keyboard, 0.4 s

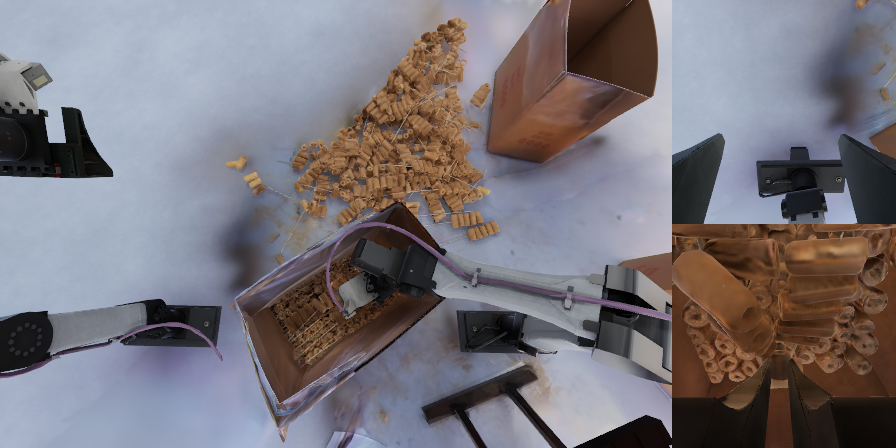R 116 697 69, -22 97 -5, -50 -7 86, 13. L -448 418 227, 2 89 46, 100 0 -4, 87. Camera 830, -1 96 28, 100 1 0

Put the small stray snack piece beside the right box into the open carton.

R> z18
